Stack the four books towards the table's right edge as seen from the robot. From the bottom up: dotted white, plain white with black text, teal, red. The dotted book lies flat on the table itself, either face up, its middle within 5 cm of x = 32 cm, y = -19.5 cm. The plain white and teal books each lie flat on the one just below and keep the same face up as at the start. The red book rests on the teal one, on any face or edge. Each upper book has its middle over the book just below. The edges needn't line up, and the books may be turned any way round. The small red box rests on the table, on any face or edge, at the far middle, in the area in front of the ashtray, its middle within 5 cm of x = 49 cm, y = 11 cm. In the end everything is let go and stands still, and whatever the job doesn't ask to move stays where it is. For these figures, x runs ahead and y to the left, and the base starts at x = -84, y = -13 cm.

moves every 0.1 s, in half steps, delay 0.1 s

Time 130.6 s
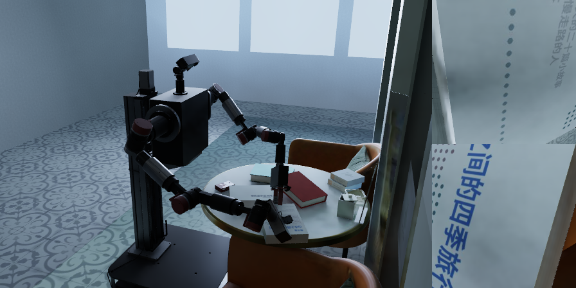C520 R572712594538571559533550420071e484670585 L572711645492586449511450414072e554660748 E500551

hold
hold
hold
R500488500 L500488500
R498476501 L500476500
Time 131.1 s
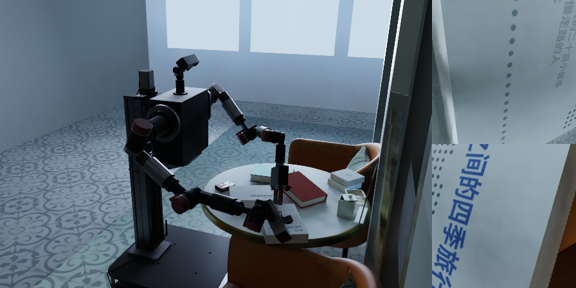C520 R572711594538571560533550420071e484669585 L572711646491586450511451414072e554659748 E500551

R502458510500502500500 L507460506499502498500
R506444519501506502500 L512446513500506496500
R509442539503512501500 L525446525500512489460
R513444559504518500500 L537450535499518486460
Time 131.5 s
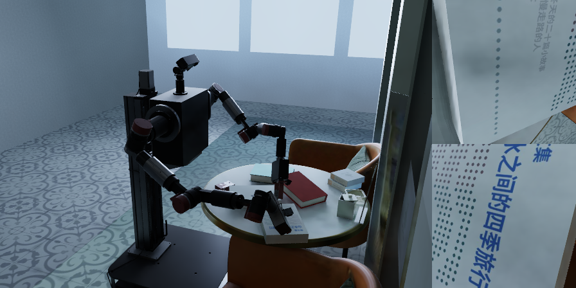C520 R573702596540571558529550418071e484670587 L574703648492586450507451413067e557657750 E500551

R518458577507524501500 L549466547500524483460
R519472591508526503500 L556480555499528481460
R521490601508530503500 L562492564497530477463
R526498613508534503500 L569498571499532475475e525506551
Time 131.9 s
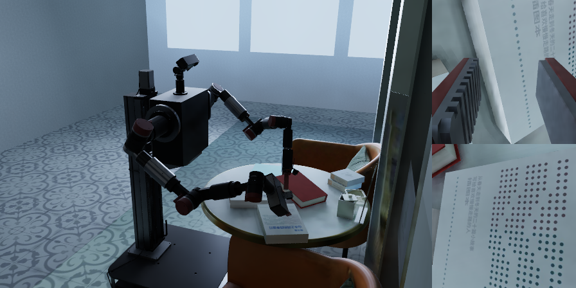C520 R577693613550569553512555417071e484677599 L584697658494587451483450415019e563654757 E500551

R525502617510536503500 L572502572500534474487e522504549
R526500625510538503500 L575500575500538474500
R524502624510536504500 L575500575500538474500
R524500624510536503500 L576498577498536473500
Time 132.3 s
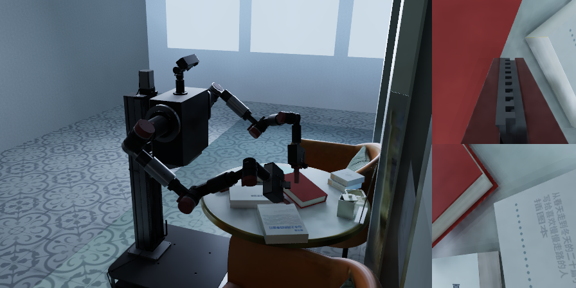C520 R583694638561567542487561422071e481685620 L600697674498587451450457425000e569654769 E500551

R525498621510536503500 L575498575498534473500
R525498617510534503500 L572500572499534475500
R522498608508532503500 L565500566499532477500
R519498600506528504500 L561500562500528478500e507496529
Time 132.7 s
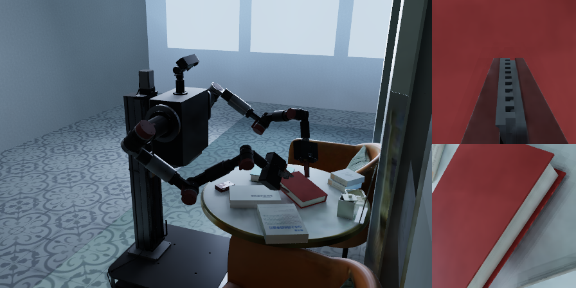C520 R588693663570566529465566434071e478685641 L615697690501587450424469443000e573652780 E500551

R516498584505524502500 L550502549500522483500e503500518
R514498568504520500500 L540506540499518487500
R510498548504514500500 L528512527498514490500
R505498528503508501500e508494499 L518518519500508494500
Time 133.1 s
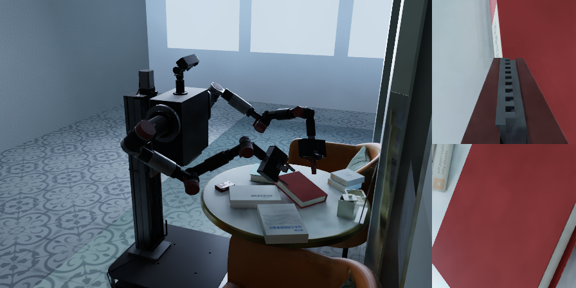C520 R592694679573566519453568444071e477681654 L625698700504586450412479457000e574652785 E500551

R501498514e508500488 L507510508
hold
hold
hold
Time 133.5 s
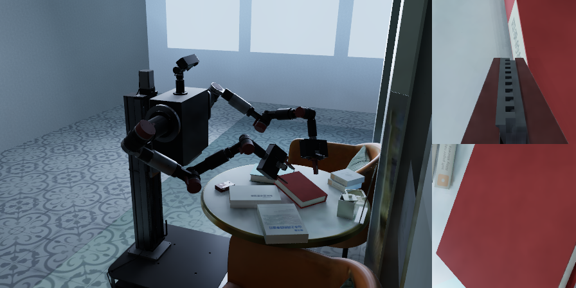C520 R592693683573566518452568445071e478680655 L627699701504586450411481459000e574652786 E500551

L500506500
L500516500498502501500
R500516500496502501500 L499530498497502503500
R499530498e501510480 L499540496
R497542499497500503500e499514475 L499544496497500503500
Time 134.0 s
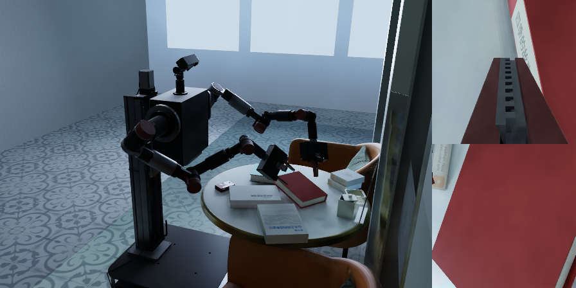C520 R592696683573567517451567445071e478680654 L627704701503586448411479460000e573653786 E500551

R499550496 L499544496
R501540502498502501500 L497534497498500501500
R503530503498502501500 L492522497498502501500
R509514505e510498487 L489510494
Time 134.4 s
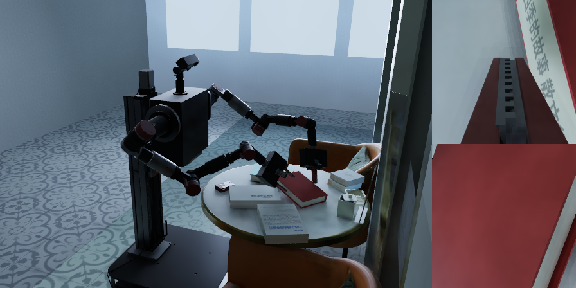C520 R592705683572568515450566444071e477683651 L626712701502585447411477461000e572657786 E500551

R511502506e517492484 L488502492
R512498504 L487500494
R511496506 L487498494
R509494505 L491494495
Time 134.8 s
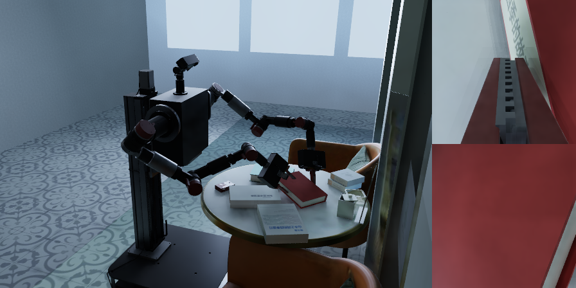C520 R594706684571568514449565444071e479682650 L624712699501584446411477462000e571658786 E500551

R508490503 L494490496
R506480504495500498500 L494482496495500498500
R504472505491500493500e510494494 L494472496491500493500
R503466507487500488500e505500491 L495466498485500489500
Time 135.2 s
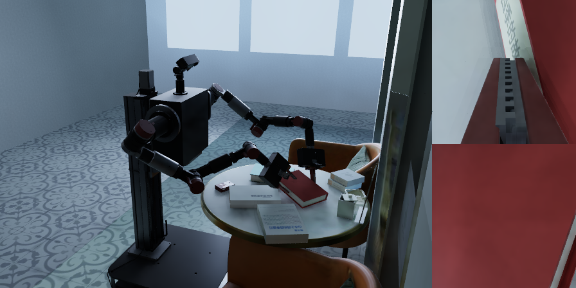C520 R595705683571569512448563442071e480680650 L624709699504583445410479462000e571660788 E500551

R500464506481500486500 L496464500482500488500
R500470504484500487500 L496474501486500491500
R500478504489500489500 L497482499488500492500e485526517
R501488504495500493500 L497490497492500497500e489518504
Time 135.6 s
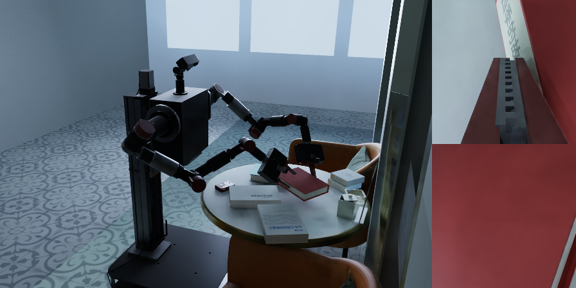C520 R595699684577564504453560435071e480681650 L625703699511576436409483463000e569665795 E500551

R501494504 L496498500
R501496502 L496498500
R501496502 L497498497
R501494504 L497500497
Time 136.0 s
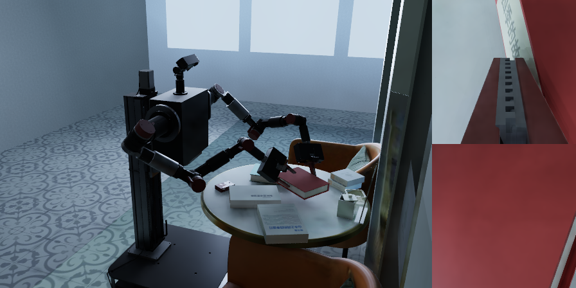C520 R595699684578563503454560434071e480681650 L625702699512575434408483464000e567667796 E500551

R503496501 L497500497
R503496501 L497498497
R501496504 L497498497
R501496502 L497498497
R503494501 L497498497
R503494501 L497498497
R501496502 L496498500
R501496504 L495500498
R503496501 L497500497
R503496501 L497498497
R501496504 L497498497
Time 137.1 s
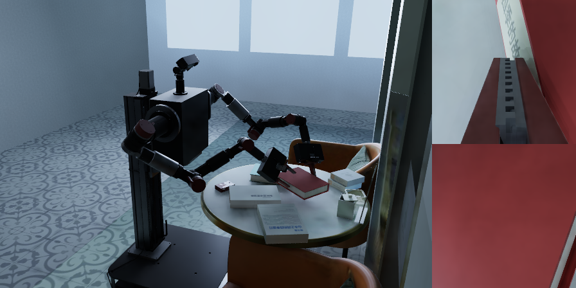C520 R595699684578563503454560434071e481681649 L625702699512575434408483464000e567667796 E500551

R501494502
R508486499502494499500 L499490498500496500500
R514480499502490499500 L502482499500490500500
R524480490499482498500 L508484503500482500500
R532484487499474498500 L511490506499476503500
R536492483502470499500 L513496506498472501500
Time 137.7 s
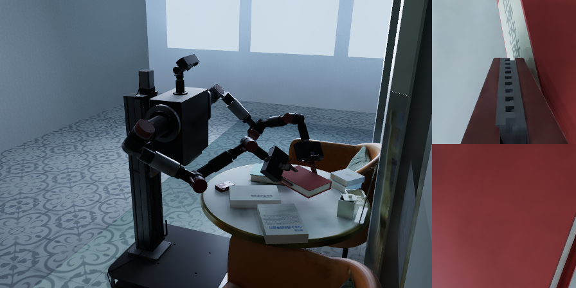C520 R598696683577563511462559429071e483680645 L626700701519575437413484454000e567668797 E500551

R538498483502470499500 L515502505500470500500
R538514483502472499500 L514518503500472500500
R536526483502474499500 L512530502498474501500
R526536490502480499500 L506542500498482501500
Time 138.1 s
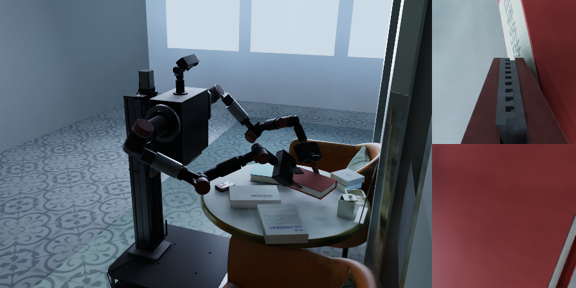C520 R606699679572563528478560423071e489677636 L630703703533575443425484436000e564672796 E500551

R517542493502488499500 L504546499500488500500
R509544496 L499546498500494500500
R503540501 L499542496
R501530502 L499532496
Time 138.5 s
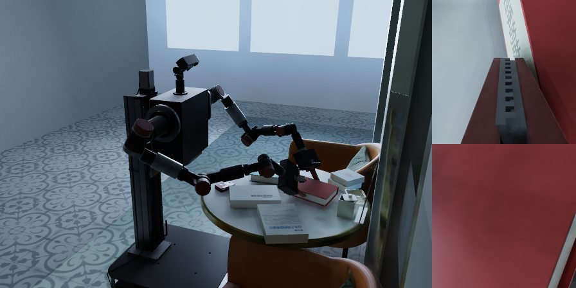C520 R609708678570563534485560422071e490677632 L631712703537575446431484430000e560677795 E500551

R500518500 L497520499
R497512499 L500514500
R497510497 L503512501
R493504492 L505504507
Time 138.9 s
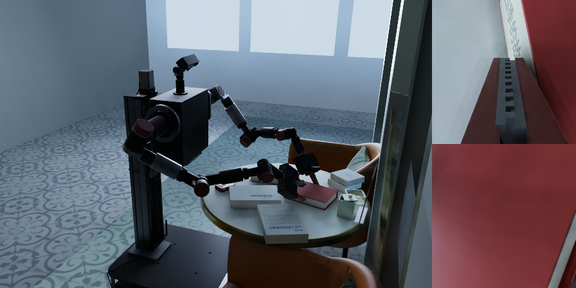C520 R609712677570562535485561422071e488678633 L631717703537575445430483430000e558679796 E500551

R488500487e487512505 L507500512
R490496485e486512503 L511496517
R488492486 L514492518
R492494490 L509494512
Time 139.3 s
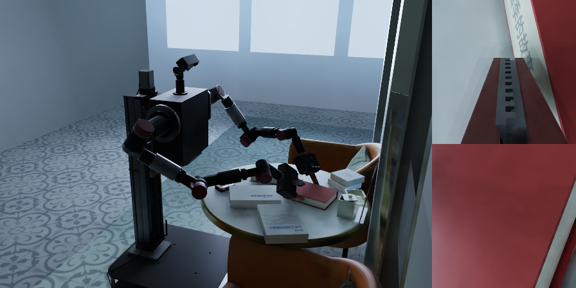C520 R607710676571561536487561422071e486680633 L632717705536575444430482431000e558679797 E500551

L503498503
hold
hold
R500496500 L500488500
R500494500 L500476500
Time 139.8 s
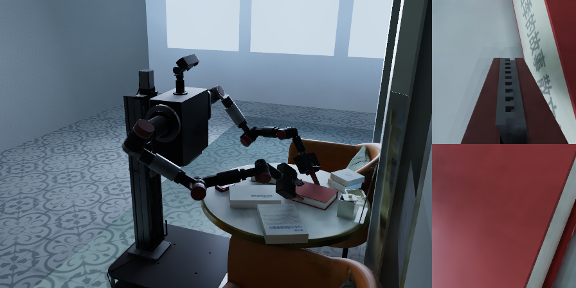C520 R606710675571561536486561422071e486681632 L632716705536575444430482431000e559678798 E500551

R493488499498498501500 L488458498499498503500
R484482498498496501500 L478444498496496506500
R470478495497492503500 L455442494496494510540
R456478492495488504500 L435444494493492516540
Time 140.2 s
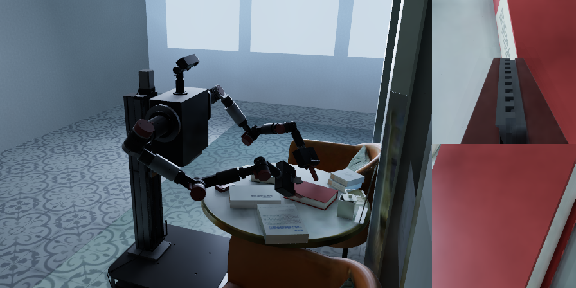C520 R604707675569562537488560421071e485681632 L628707705535575443432478430004e560677798 E500551

R442474491495484504500 L417460492491490521540
R433476488494482507500 L402478492490488523540
R423478485493480509500 L390490488490486523538
R419478485493480509500 L383500487489484526526
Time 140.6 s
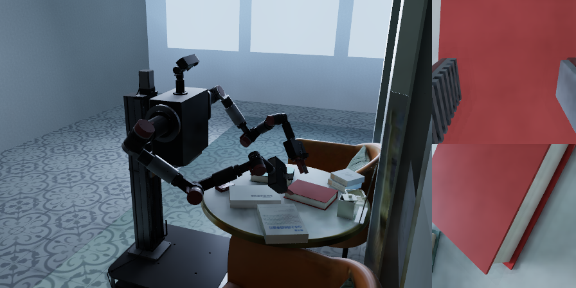C520 R588701673560568543496556417071e483685627 L607698703528575440445461426056e555682797 E500551

R414480485492478507500 L374504488488484529513
R414484485492478507500 L374502488488484530500
R414492485491478510500 L376500487488484529500
R417496486493478509500 L381500487487484527500
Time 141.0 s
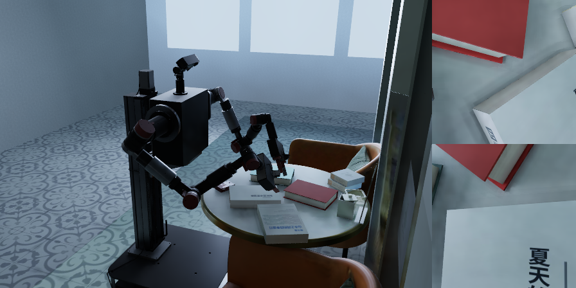C520 R572698670550573547506551414071e480687622 L584699700520575437463446425070e545691793 E500551

R421502486492480507500 L385502488487486527500
R428508486492482507500 L394502488489488526500e417538471
R440510490496484506500 L413502492491488521500e427530473
R449512492495486504500 L425500491492490518500
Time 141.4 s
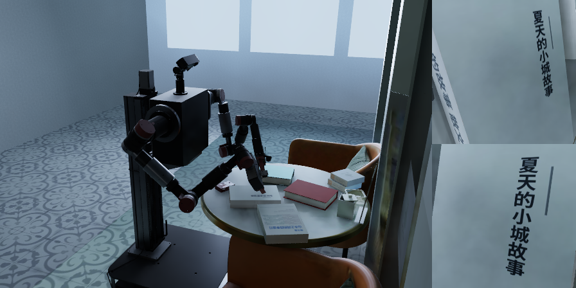C520 R556699667538578549516547413071e478688617 L560699697513572432482434427070e530699788 E500551

R465510494497492503500e488508503 L446500494494494513500
R479508496499496503500e491506506 L469500497497496508500
R491504499 L485500500
hold
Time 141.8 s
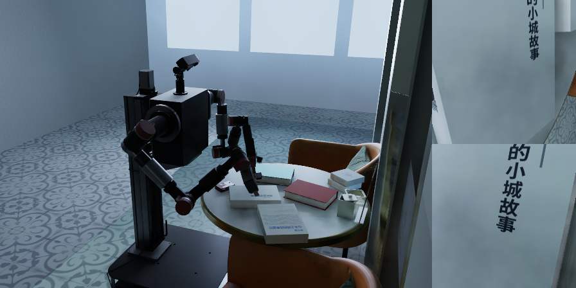C520 R549701666534580550519546413071e475690617 L550699696510570430491430429070e521702786 E500551

hold
hold
R500506500 L500508500
R500514500 L500516500
R498528501 L500526500
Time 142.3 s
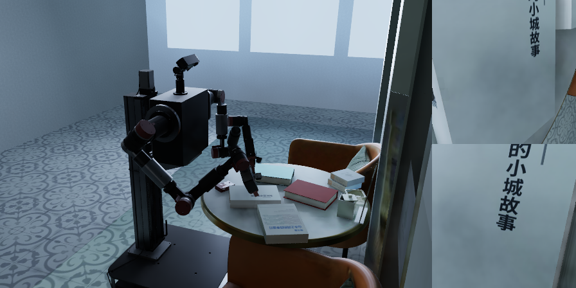C520 R549702666533580550520546413071e475691617 L549700696510570429492430429070e519703787 E500551

R500538500 L500536500
R499540498 L500542500
R499538498 L500540500
R499532503 L499532498
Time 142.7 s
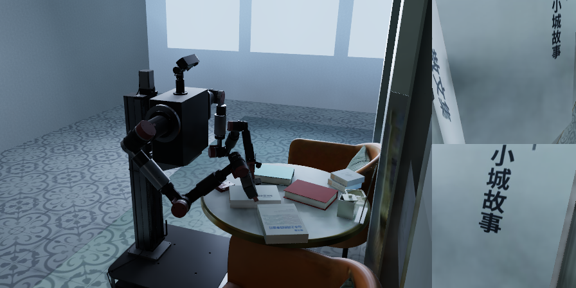C520 R549710666533580551520546414071e470694617 L549708696510570429491430429070e515704791 E500551

R499522507 L500520494
R499510509 L500510489
R500502511 L499502487
R501500513 L501498487
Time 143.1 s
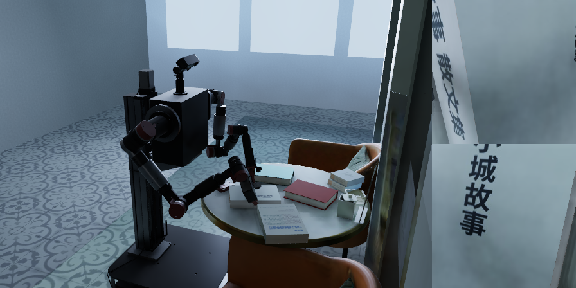C520 R549713667533580550520546413071e468695617 L549712695510570430492430429070e513705793 E500551

R499498513 L500498485
R500494511 L500494489
R501490508 L500490494
R499474509 L501472491
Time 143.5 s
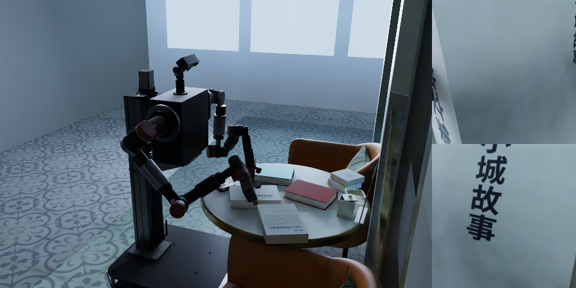C520 R549713669533580549519546413071e469695618 L549712693510571430492431428070e514704790 E500551

R499458509 L500456489
R500448506 L501444491
R500444504 L502440495
R500452504 L500450496
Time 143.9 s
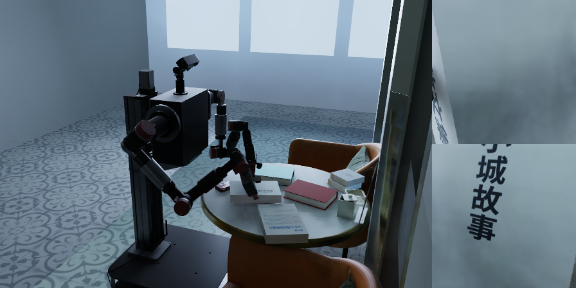C520 R549705669533581548518545412071e473692619 L550704693510573432492432427070e518703784 E500551

R500464504 L500462496
R500482504 L500480496e498496479
R500494504 L500492496e493500488
R500496504 L499494496
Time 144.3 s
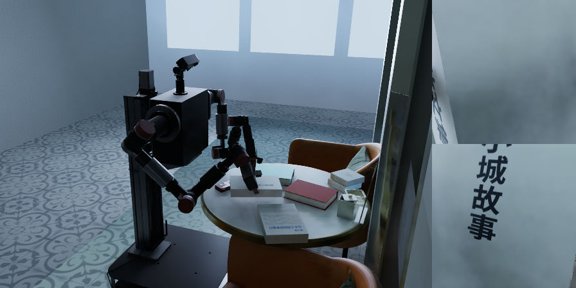C520 R549699669534581548518545412071e477689619 L550699693510572432492432427070e521701779 E500551

R500498504 L499494496
R500498504 L499496496
R500496504 L499496496
R499498503 L500494494
R499498503 L500494496
R500496504 L499496496
R500496504 L499496496
R498498505 L500494496
R498498505 L500494496
R500498504 L499496496
R504490494 L503486486
R507480484 L507478475
R514482464 L516480453
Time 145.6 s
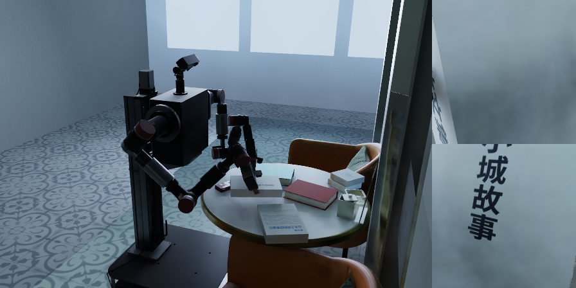C520 R550699667533581548518545412071e478689618 L551698691510573432492433427070e521700777 E500551

R522486446 L522484437
R529492428 L528486420497502499500
R532496418500502500500 L533490409
R535496411 L536492402
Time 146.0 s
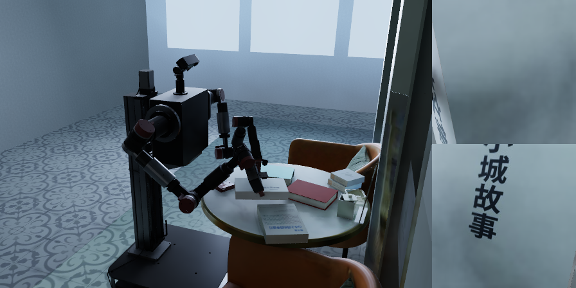C520 R555696654534581548518545412072e481685611 L556697678510573432492433426070e526696768 E500551

R539498403 L540490394496502501500
R537496404502502499500 L539490396
R537496404 L538492396
R538498405 L537490397497502499500
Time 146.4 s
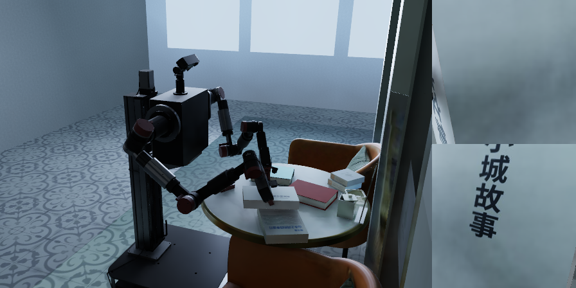C520 R563696633535581548517544412072e483680600 L565697657509573432491433426070e531687756 E500551

R535500411501502502500 L534492402
R528512424 L530504417
R524524437 L525516428
R516524455 L517520450
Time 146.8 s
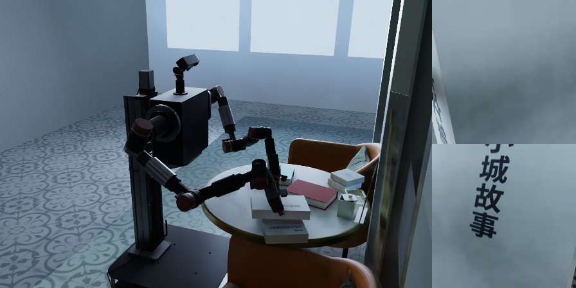C520 R570698615535581547517544412072e485674592 L572700639508573432490433427070e536677746 E500551

R510520470502502499500e500498500 L511514468
R505516485e499504507 L506510487e515494505
R502510495 L502508499e517502515
R499506492 L502504510
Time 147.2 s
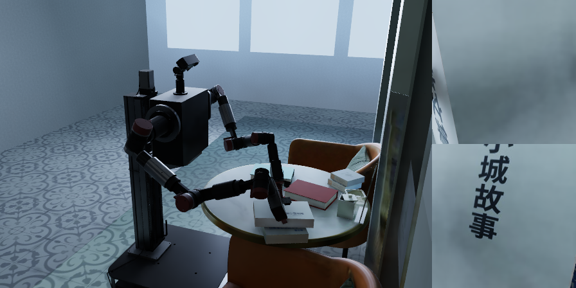C520 R572702609536581547516545412072e485673590 L574702633508571431490431428070e537674744 E500551

R499500486 L500500517
R498494479 L500496522
R499492477 L501492523
R501494487 L501496513
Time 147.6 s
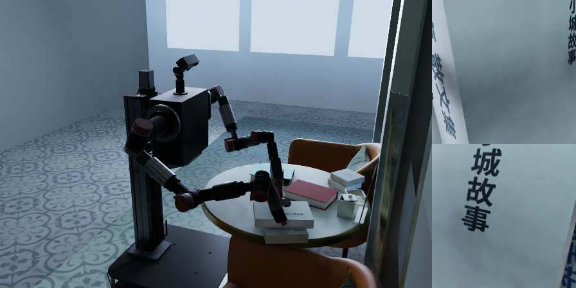C520 R571703607534580549517546413071e485673589 L574700636509570429489430429070e539675747 E500551

hold
hold
hold
R500488500
R500476500 L500498500
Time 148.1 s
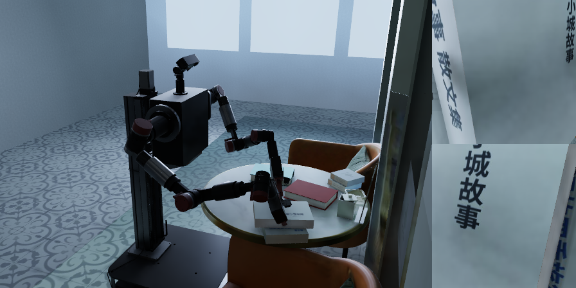C520 R571702606534580549517546413071e485672589 L574699636509570429489430430070e539676748 E500551

R500462511 L501496513500502500500
R501450523 L501494523
R501454547504502499500 L503492546500504496500
R501458566506502498500 L505494567500506496500
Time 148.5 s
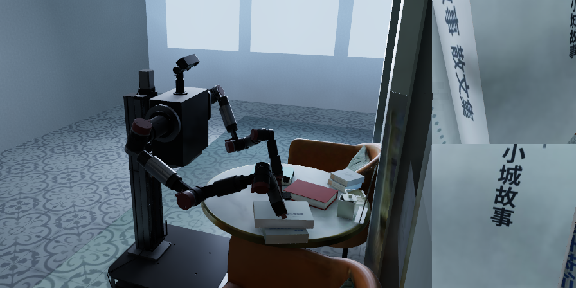C520 R571692610536580549515546413071e487670591 L574698642508570429487430430070e540679752 E500551

R501474588508502499500 L508498590502504495500
R502492603508502499500 L509496602501504493500
R502500618508502499500e503532578 L510496617501508493500
R502500633510504498500e502532590 L511498629501508493500
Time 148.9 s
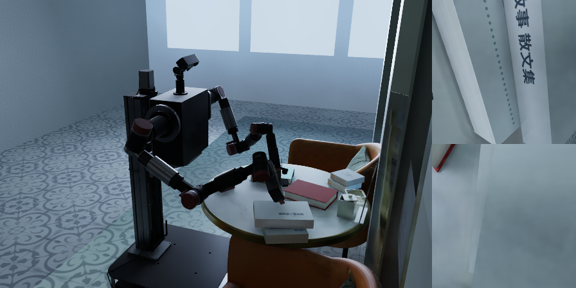C520 R571689629537577553515551415071e488673599 L575697660508570429482431430070e541685764 E500552

R500500644510504498500 L512500642503508490500
R500500646510504498500 L510500644503508490500
R500498651512504497500 L515502651503508490500
R500498657512504497500 L512504654503508490500e486516616
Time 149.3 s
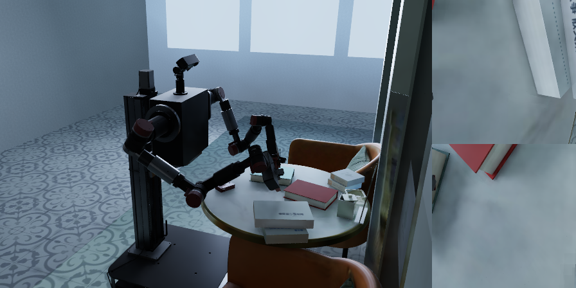C520 R572689659540572557512557419071e487679618 L578696690509570429473433431070e543691786 E500552

R500498651513504499500 L513504652503506490500e477510615
R499500649510504498500 L509508647503508492500
R500500644510504498500 L510510644503508492500
R499498638510502498500 L509510636501508493500
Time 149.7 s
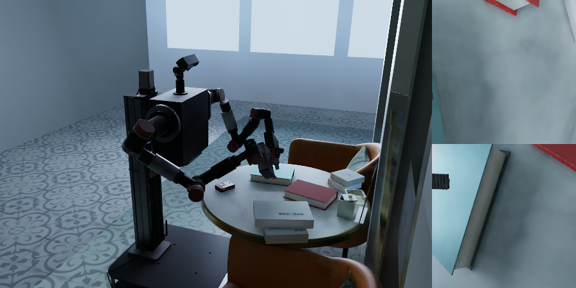C520 R572689695544566562511564424071e484681638 L581697726509571430463437432070e537692814 E500552

R499508621510502498500 L507508620501506493500
R499516610508504499500 L507508609501506493500
R499530595506502500500 L506508590500504496500
R501540577506502500500 L504504576500502496500
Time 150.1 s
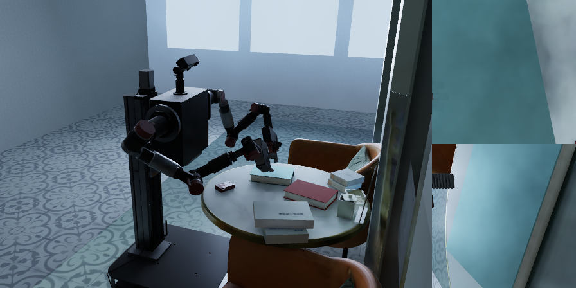C520 R573691717546561564510569428071e480681650 L582698748510571430456440433070e530690830 E500552

R499534552 L504504552
R498526533502500499500 L502504532502502499500
R498514516e499506492 L500502515
R498504505e502504488 L500500504
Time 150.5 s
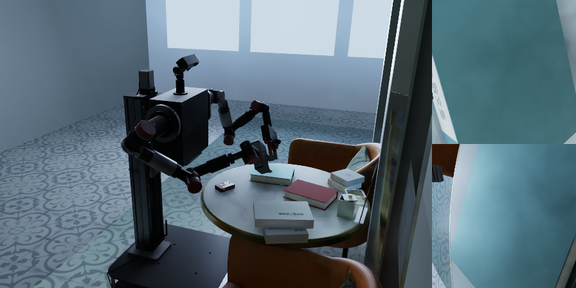C520 R573698728546560566509570430071e477681655 L583699758510571430454441433070e526688836 E500552

hold
hold
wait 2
R500508500 L500506500
R500516500 L500514500
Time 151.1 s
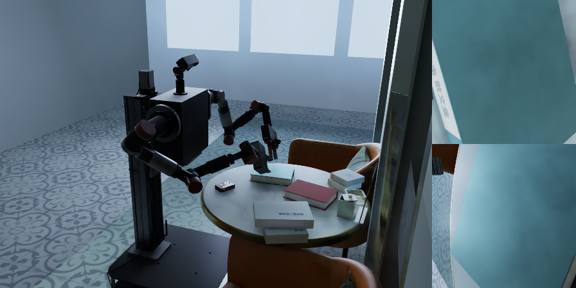C520 R572699728546559566510571430071e477682654 L582700758510571430454441433070e525689836 E500552

R500528500 L500528500
R500536500 L500536500
R500538500 L500538500
R500540500e495512483 L500540500
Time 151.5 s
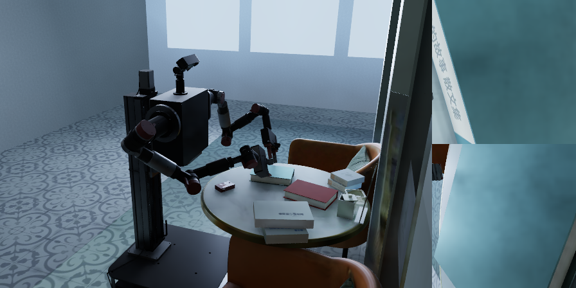C520 R573705728546559566510570430071e476683653 L582707758510571430454441433070e521690835 E500552

R501532502e500508483 L499530496
R503520503 L498520494
R504510509 L498510490
R503502514 L497502486
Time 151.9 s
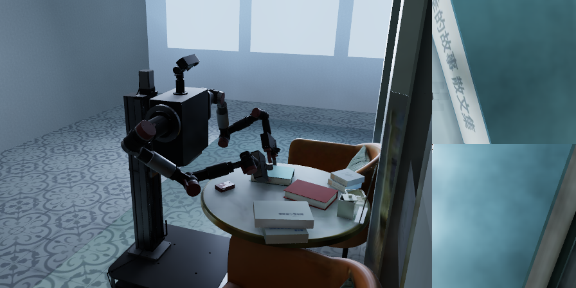C520 R573711728546560566509570429071e476684651 L582712757510571430454441433070e519692834 E500551

R503498514 L497498486
R503496514 L497498486
R504494509 L498494490
R503490507e512496491 L497490493
